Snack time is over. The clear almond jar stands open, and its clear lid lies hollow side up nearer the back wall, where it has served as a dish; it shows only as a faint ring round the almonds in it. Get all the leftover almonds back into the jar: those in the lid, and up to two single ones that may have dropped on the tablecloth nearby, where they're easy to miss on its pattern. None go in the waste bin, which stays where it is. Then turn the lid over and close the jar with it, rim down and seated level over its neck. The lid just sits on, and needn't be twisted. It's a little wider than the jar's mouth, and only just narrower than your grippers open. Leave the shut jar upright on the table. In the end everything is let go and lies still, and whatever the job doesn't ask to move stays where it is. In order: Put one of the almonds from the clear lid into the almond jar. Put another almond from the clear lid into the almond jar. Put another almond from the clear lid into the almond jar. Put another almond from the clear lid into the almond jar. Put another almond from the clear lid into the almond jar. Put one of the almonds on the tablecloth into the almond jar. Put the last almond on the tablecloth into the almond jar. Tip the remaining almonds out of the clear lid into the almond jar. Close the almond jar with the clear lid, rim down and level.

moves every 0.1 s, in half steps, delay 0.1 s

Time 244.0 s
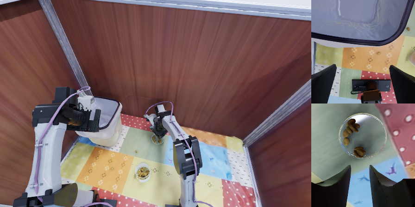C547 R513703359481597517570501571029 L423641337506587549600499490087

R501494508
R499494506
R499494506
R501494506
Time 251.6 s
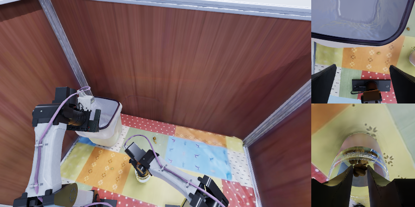C547 R486698307476594526574500567023 L423641337506587549600499490087

R500500500500500500509
hold
hold
hold
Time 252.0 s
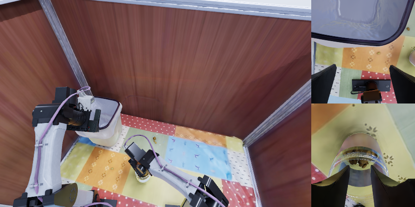C547 R486698307476594526574500567033 L423641337506587549600499490087

R500494500
R500488500
R500470500
R500454502
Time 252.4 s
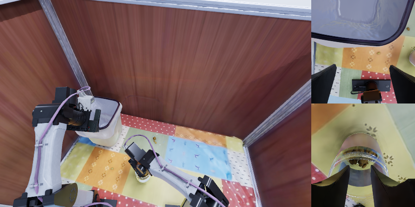C547 R486698306477594526574500567033 L423641337506587549600499490087

R493422511502502504500
R486398518505504507500
R493404537504510512500
R501420556502516516500
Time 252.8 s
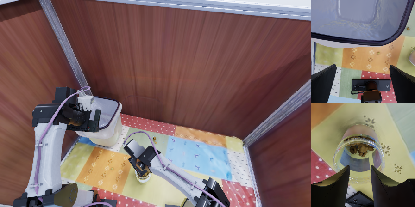C547 R487687307478594525575500566033 L423641337506587549600499490087

R521454588498530518500
R530478607493536521500
R536508624489544528500
R533528633490548534500
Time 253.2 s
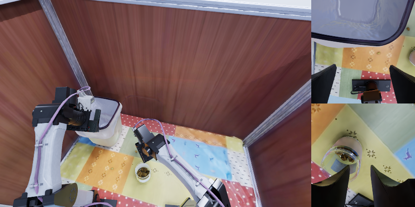C547 R493682321477592531587505550033 L423641337506587549600499490087

R535540631490552536500
R534548627491554537500
R531556617492550535500
R530562607492546533500
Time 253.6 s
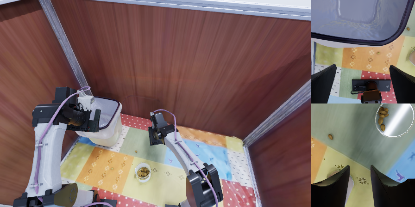C547 R502688345473587541596520521033 L423641337506587549600499490087

R523562584491536527500
R519562568491528523500
R510554545490518517500
R506548529492510513500
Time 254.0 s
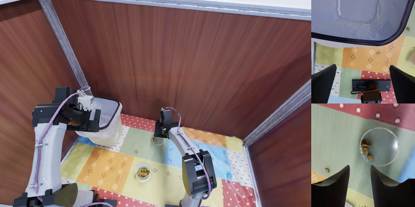C547 R507697360472583548595531501033 L423641337506587549600499490087

R500534516493504511500
R497524506493500509500
R498522498491500507500
R498522496491498505500
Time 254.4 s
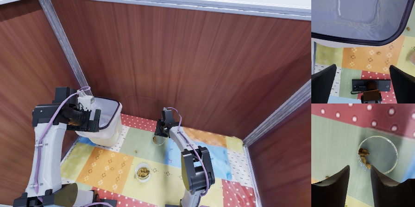C547 R508699363472582550594534497033 L423641337506587549600499490087

R498522498493498505500
R498522498492498503500
R498518498494498503500
R498510500
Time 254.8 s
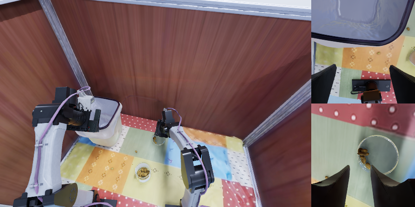C547 R508701363470583547593535496033 L423641337506587549600499490087

hold
hold
hold
hold
